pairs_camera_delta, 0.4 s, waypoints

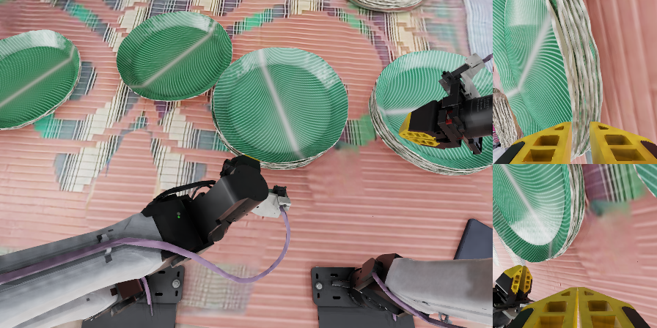R 284 -59 433, -54 9 84, 76 47 44, 0. L 8 7 512, 35 -45 82, -23 81 54, 12. Camera 557, -2 -35 -94

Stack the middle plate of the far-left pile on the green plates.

R: position x=+0 y=+0 z=+0 rotation rx=-0.4 ry=+0.0 rz=-0.2 | L: position x=-115 y=-18 z=-23 rotation rx=-0.8 ry=-5.5 rz=-13.4 grip=-1
